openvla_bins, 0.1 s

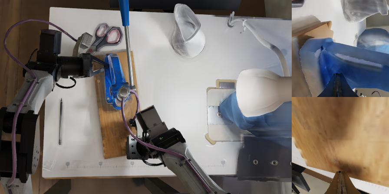R -51 168 948, -54 28 79, 84 12 53, 0. L -128 -95 949, 86 -5 51, 51 -1 -86, 0. Camera 1004, 14 -14 -98

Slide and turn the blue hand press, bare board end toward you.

130 128 129 128 130 128 0 126 127 128 128 128 127 0
